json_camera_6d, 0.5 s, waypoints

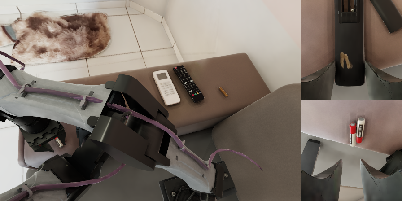R -263 120 501, -13 46 88, 78 -50 38, 29. L -157 106 560, -11 -38 92, 99 2 13, 46. Camera 586, 16 -44 -89
{"right": {"position": [-0.263, 0.120, 0.501], "rotation": [-0.615, -0.731, 0.294, 0.777, -0.501, 0.381], "gripper": 0.029}, "left": {"position": [-0.157, 0.106, 0.560], "rotation": [0.069, -0.924, -0.377, 0.991, 0.020, 0.132], "gripper": 0.046}}

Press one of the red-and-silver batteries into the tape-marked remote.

{"right": {"position": [-0.262, 0.128, 0.517], "rotation": [-0.609, -0.709, 0.355, 0.787, -0.486, 0.381], "gripper": 0.017}, "left": {"position": [-0.166, 0.108, 0.558], "rotation": [0.063, -0.930, -0.361, 0.987, 0.004, 0.163], "gripper": 0.000}}
